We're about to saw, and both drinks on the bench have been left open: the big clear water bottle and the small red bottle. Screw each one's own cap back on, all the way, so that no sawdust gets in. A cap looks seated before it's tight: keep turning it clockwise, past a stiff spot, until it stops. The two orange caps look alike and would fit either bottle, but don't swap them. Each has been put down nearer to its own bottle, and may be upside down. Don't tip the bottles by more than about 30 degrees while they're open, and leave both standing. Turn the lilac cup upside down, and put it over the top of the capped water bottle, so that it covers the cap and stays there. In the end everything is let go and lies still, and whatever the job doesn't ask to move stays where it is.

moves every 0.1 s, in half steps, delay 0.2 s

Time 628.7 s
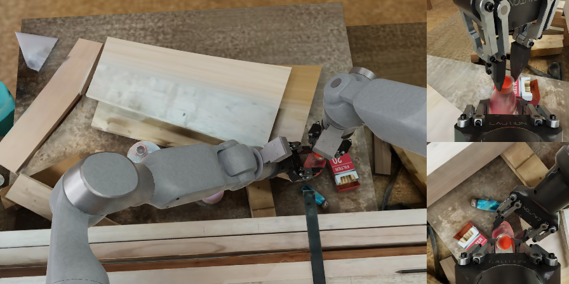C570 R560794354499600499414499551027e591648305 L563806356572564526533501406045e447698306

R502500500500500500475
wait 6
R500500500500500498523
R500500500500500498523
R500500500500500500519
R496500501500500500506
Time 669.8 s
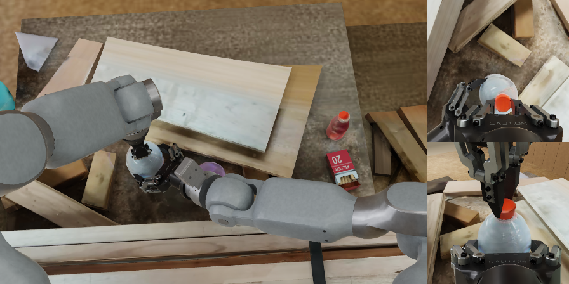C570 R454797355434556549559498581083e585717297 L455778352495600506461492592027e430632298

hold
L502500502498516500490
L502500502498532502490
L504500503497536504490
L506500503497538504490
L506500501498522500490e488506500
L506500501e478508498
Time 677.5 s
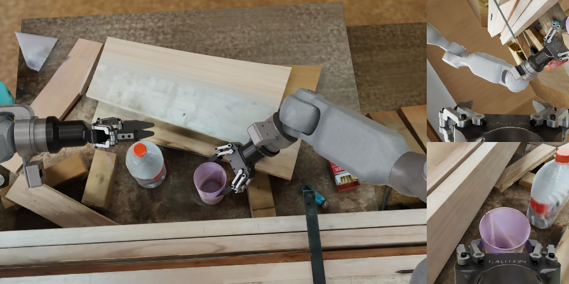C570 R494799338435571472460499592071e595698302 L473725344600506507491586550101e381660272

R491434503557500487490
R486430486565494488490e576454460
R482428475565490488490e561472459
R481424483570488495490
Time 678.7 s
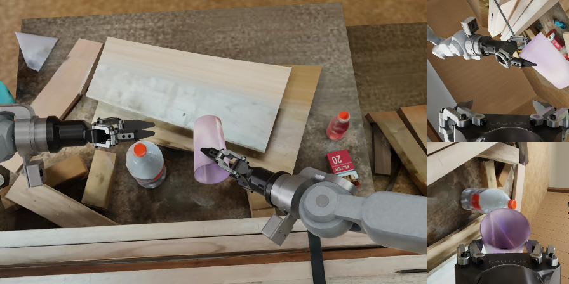C570 R494761343432553550449416519071e625683281 L473725344600506507491586551101e380664270

R508442503550454518490 Le493508491
R507440505543452519490 Le492510489
R509438510538450518490e487510516
R506442513532454515490e479514529
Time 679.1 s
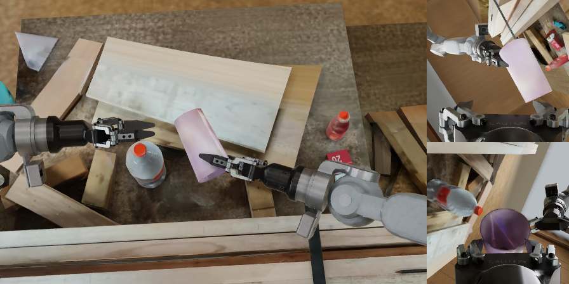C570 R491745339408521532468412464071e628682276 L473725344600506507491586550101e379665270

R505448517526462514490
R502464511519470509490
R502470512515478507490
R501482508510490504490
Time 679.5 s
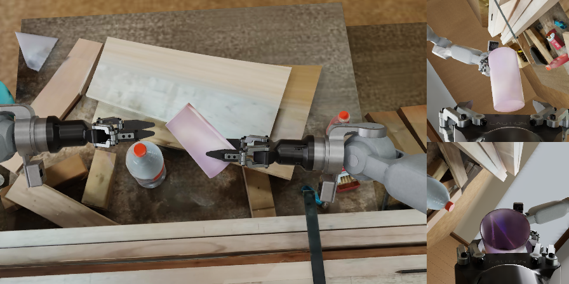C570 R492734338400505504494420440071e625683280 L473725344600506507491586551101e379665269

R499492506
R498494500
R496494499
R496494497
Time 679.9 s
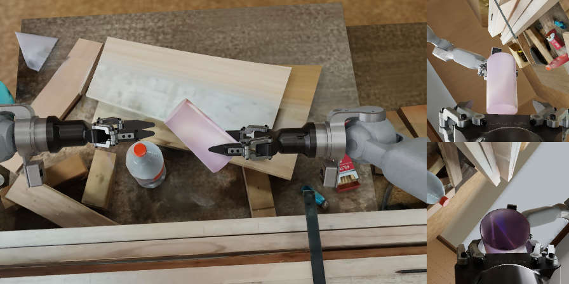C570 R493732339400503497499423436071e622683284 L473725344600506507491586551101e379665269

R496494497
R496494497
R496494497
R496494497
R496494499
R498496500
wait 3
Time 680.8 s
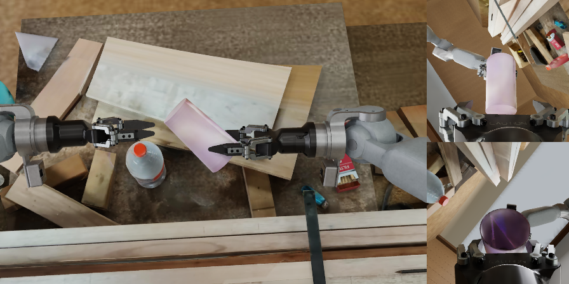C570 R493731339400503497499423436071e622683283 L473725344600506507491586551101e379665270

L534502502
L568506503
L579502499
L567500499
L547502500
L537500498
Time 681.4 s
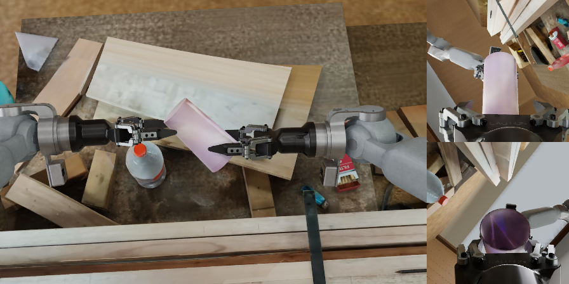C570 R493731339400503497499424436071e622683283 L483726345600506508491586550101e381666272

L524500500
L518498499
L512500500500500500460
L508498499500500500460
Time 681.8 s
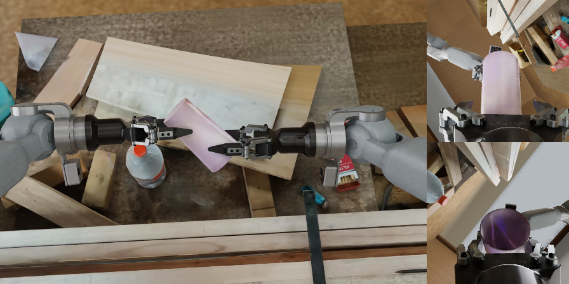C570 R493731339400503497499424436071e622683284 L490727346600506508491586550101e383666275

L506498499500500500460
L504498499500500500460
L502500500500500500460
L502500500500500500460
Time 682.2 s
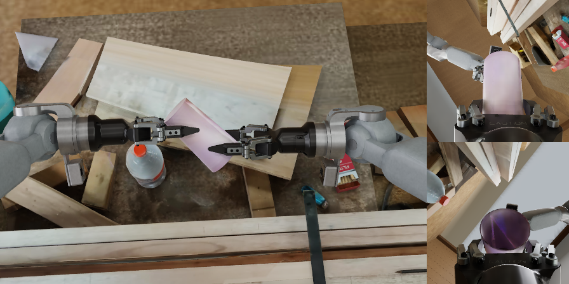C570 R493732339400504497499424436071e622683284 L491727345600506508491586550066e383666275

R500498498500498502532 L502500500500500500460
R502498498500498502532
R504500501498500500527
R509506506498502498510
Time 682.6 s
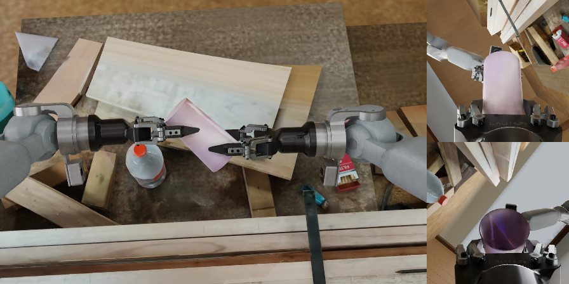C570 R492731339400503496500424435082e622683284 L491727345600506508491586550066e383666275

R529504507
R546504505
R574506508 L488506502511500510490
R590508507 L475514506521500520490
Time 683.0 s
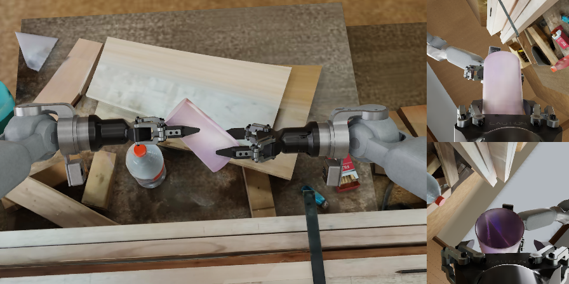C570 R495730338400502496501423436101e624682282 L491727345599506508491586550066e383666275

R591508511 L456520511536502530490
R584508510 L443530511543504537490
R562508508e517504472 L433532515547508544490
R545510507e512508478 L429536515551512549490
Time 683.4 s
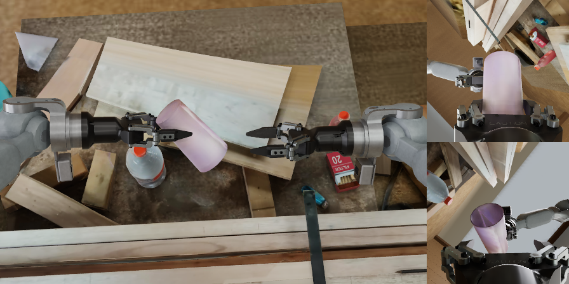C570 R511729339400502495502423436101e628680276 L485731347597522509478572566066e381662272

R523506506 L428534517550518551490
R512508504 L429536513547522550490
R506508503 L437532512540522543490
R504508503 L448528510530522537490
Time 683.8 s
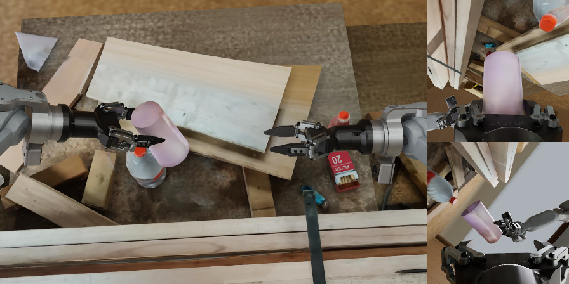C570 R518729339400502496501423436101e630681273 L470740350585552512468532589066e379654267

R504508503 L460522508521516530490
R504508503 L472512508517512521490
R504508503 L486508502508506511490
R504508503
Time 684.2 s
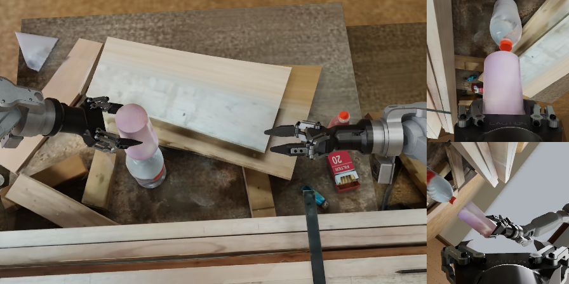C570 R518729339400502496501423436101e630681273 L460745352571569514476505597066e380649266

R504506501
R502504500
hold
hold
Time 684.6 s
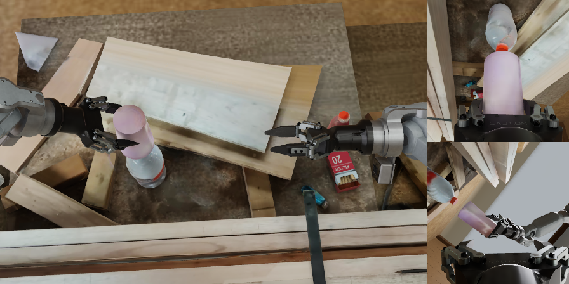C570 R518730340400503496500423436101e630681273 L458746353569571515477502597066e380648266

L502528500
L502556500
L501570496
L498562500
L498548502
L498536502
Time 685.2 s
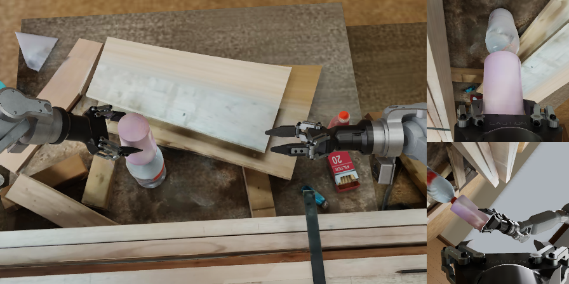C570 R518730340400503497500423436101e630681273 L459756352569571514477502597066e381652269

L497524504
L500520502
L498514502
L498510502
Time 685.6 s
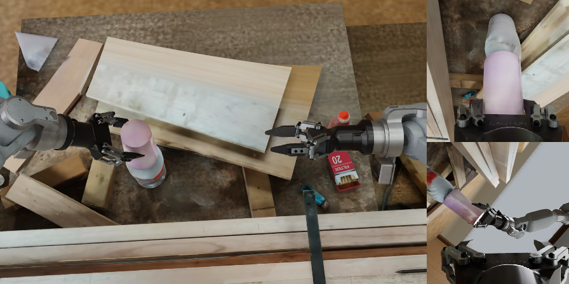C570 R519730340400503497500423436101e630681273 L459763352569571514477503597066e382654272

L497506504500502498536
L500504502500502498536
L498502502500500500532
L500500502500500500515
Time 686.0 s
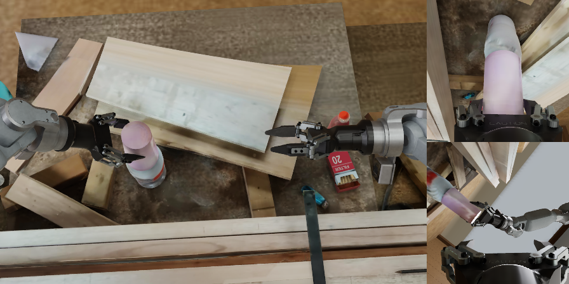C570 R519730340400503497500423436101e630681273 L459765352570571514478502598077e383656273

hold
hold
L490490498
L480480497
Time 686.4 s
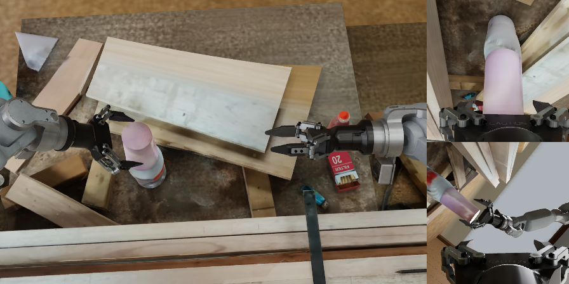C570 R519730340400503497500423436101e630681273 L459765352570571514478502598101e383656273

L461460492
L446450485
L439440486
L439440486
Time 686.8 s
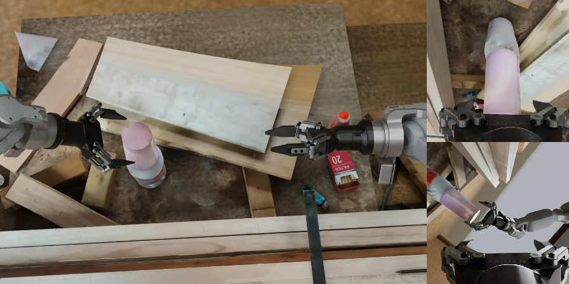C570 R519730340400503497500423436101e630681273 L454760351570571514478502598101e381654269

L451452488
L461466492
L479486494
L490496498
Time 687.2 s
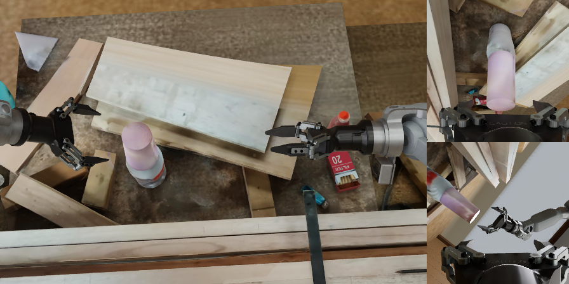C570 R519730340400503497500423436101e630681273 L444748349570570514479502598101e376651260

L496502497
hold
hold
hold
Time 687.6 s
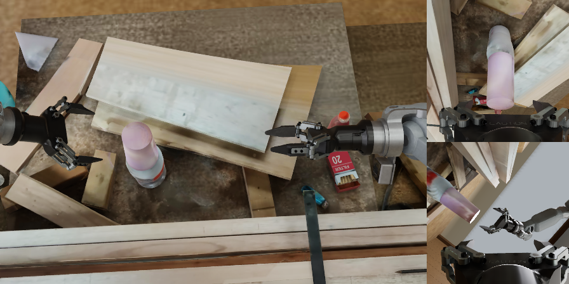C570 R519730340400503497500423436101e630681273 L442747349570570514478502598101e376650258

hold
hold
hold
hold
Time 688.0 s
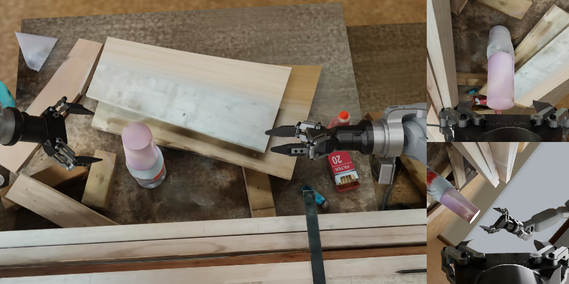C570 R519730340400503497500423436101e630681273 L442747349570570514478502598101e376650258

hold
hold
hold
hold
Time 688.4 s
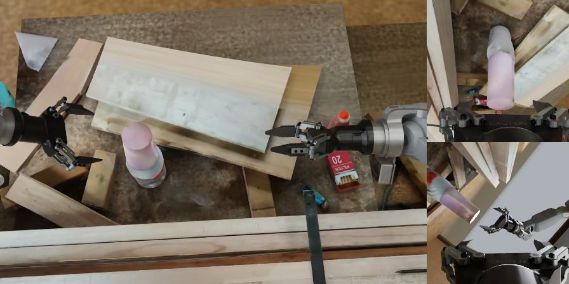C570 R519730340400503497500423436101e630681273 L441747348570570514478502598101e376650258

hold
hold
hold
hold
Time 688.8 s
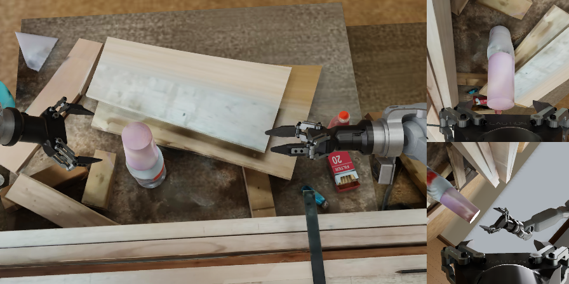C570 R519730340400503497500423436101e630681273 L441747348570570514478502598101e376650258

done
